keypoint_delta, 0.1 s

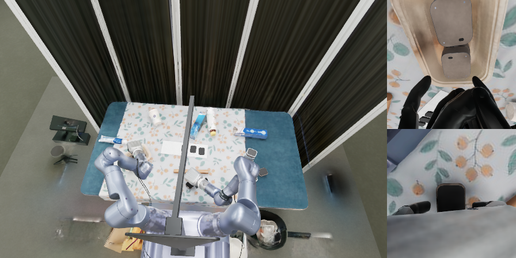R 3 1294 407, -15 98 -15, -74 -1 68, 63, tips -15 83 131, -25 135 142, -30 80 93, -38 85 71, -52 85 59. L -322 1254 581, 32 94 15, -47 2 88, 59, tips 25 84 126, 41 134 138, 34 78 80, 43 82 63, 56 84 49. Camera 1329, 1 86 52, 100 -1 0

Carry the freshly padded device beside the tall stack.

R497506498508500497496500503t500501500i500499500r500500500 L495497504494500507502502498t500500500i500500500
